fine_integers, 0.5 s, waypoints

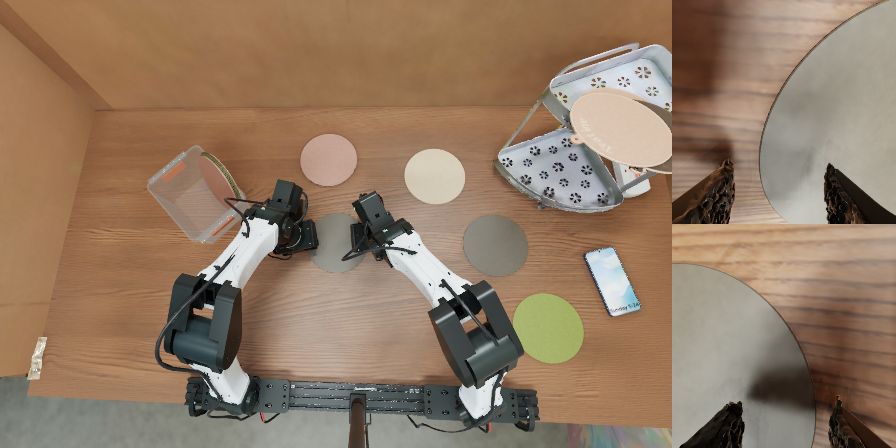R 379 -17 23, 25 25 -93, 16 -96 -22, 41. L 355 127 25, 2 -25 -97, 17 -95 25, 43. Camera 152 -10 945, 27 7 -96, 3 -100 -6
37892,-1671,2302,-28671,-1956,-3937,4130,35471,12702,2524,28760,2537,-53,4350

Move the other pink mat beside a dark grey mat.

38279,-2022,3296,-28478,-1975,-4093,4042,35673,13055,3256,28987,2502,334,4246
